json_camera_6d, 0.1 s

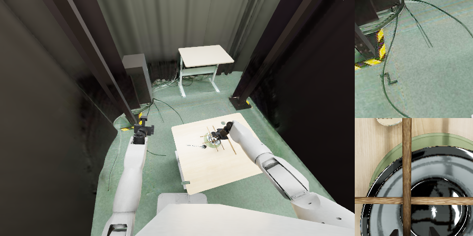R 348 184 992, -31 60 74, -23 -80 55, 22. L -238 61 841, -10 -30 95, 99 9 13, 89. Base. Camera 999, 1 -57 -82
{"right": {"position": [0.348, 0.184, 0.992], "rotation": [-0.923, 0.000, -0.385, -0.230, -0.801, 0.553], "gripper": 0.022}, "left": {"position": [-0.238, 0.061, 0.841], "rotation": [0.125, -0.951, -0.284, 0.988, 0.091, 0.129], "gripper": 0.089}, "base": [0.000, 0.000, 0.000]}

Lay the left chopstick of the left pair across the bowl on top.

{"right": {"position": [0.344, 0.169, 0.971], "rotation": [-0.922, 0.000, -0.387, -0.233, -0.799, 0.554], "gripper": 0.024}, "left": {"position": [-0.239, 0.061, 0.841], "rotation": [0.124, -0.951, -0.284, 0.988, 0.091, 0.129], "gripper": 0.089}, "base": [0.000, 0.000, 0.000]}
